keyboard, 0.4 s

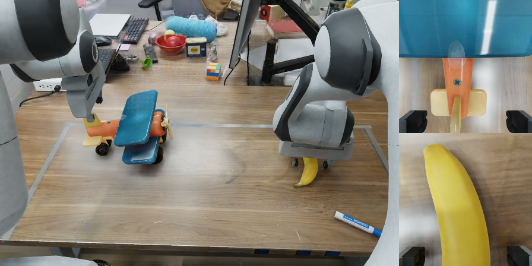R 335 720 715, 1 100 -1, 99 -2 -12, 77. L -297 560 776, 3 100 -1, -2 -1 -100, 77. Camera 736, 0 64 77, 100 0 0

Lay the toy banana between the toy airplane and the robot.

R> x40 L> a47 r28 s20
